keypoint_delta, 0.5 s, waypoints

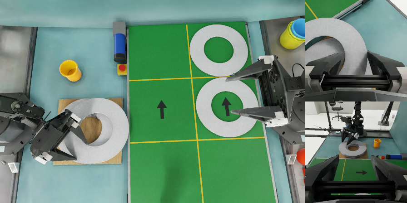R 173 496 159, -99 12 -6, -6 -2 100, 67. L -225 697 59, 58 70 -41, -58 1 -81, 48. Camera 769, -1 96 28, 100 1 0

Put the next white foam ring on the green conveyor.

R500500500500499499500499499 L571497478506499508495499491
